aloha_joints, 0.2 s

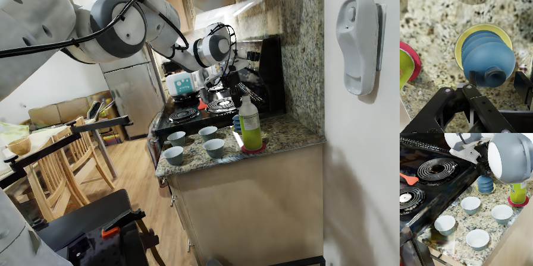R joints 24 63 2 -54 -10 119 63, 735 318 95, 9 -7 -99, 58 82 0, 51. Camera 229 -386 393, 36 85 -38, 85 -47 -23
[0.415, 1.096, 0.039, -0.937, -0.176, 2.081, 1.108, 0.57]

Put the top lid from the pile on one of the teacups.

[0.417, 1.095, 0.038, -0.943, -0.177, 2.084, 1.112, 0.53]
